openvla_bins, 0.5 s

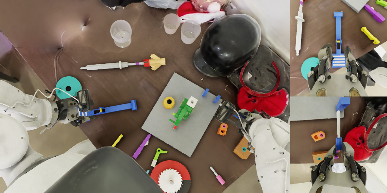R 335 76 1195, -8 -17 98, 55 -83 -9, 15. L -193 51 1220, 70 0 71, 17 97 -17, 36. Camera 1264, 0 -17 -98

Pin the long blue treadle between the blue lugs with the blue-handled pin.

133 117 134 132 129 119 0 128 128 128 128 128 128 77
